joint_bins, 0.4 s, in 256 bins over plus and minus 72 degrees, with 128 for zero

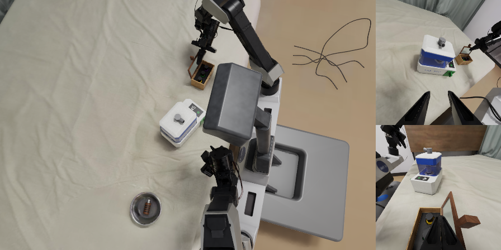R joints -34 125 -76 55 55 -129, 310 -383 133, 15 76 -63, 98 -19 0, 0. L joints -71 91 -27 -25 24 -34, 165 42 214, 38 -54 -75, -43 -82 37, 30. Camera 207 206 1051, 7 -28 -96, -97 -26 0

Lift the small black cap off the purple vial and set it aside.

123 105 172 71 126 188 70 128 128 128 128 128 128 80
